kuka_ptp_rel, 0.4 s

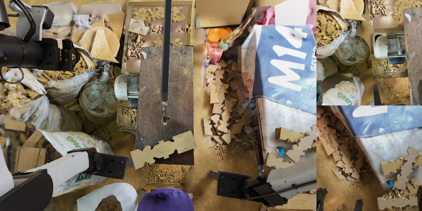R joints -36 119 95 -50 -5 -14, 382 -533 476, 27 -9 -96, -37 -93 -1, 98. L joints 14 77 98 -84 5 10, 270 322 708, 46 3 -89, 4 -100 -1, 98. Camera 58 -2 1123, 26 11 -96, 14 -99 -7

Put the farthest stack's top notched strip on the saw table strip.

R: PTP_REL {A1 -9.27, A2 16.15, A3 -1.23, A4 14.45, A5 0.62, A6 -1.81}
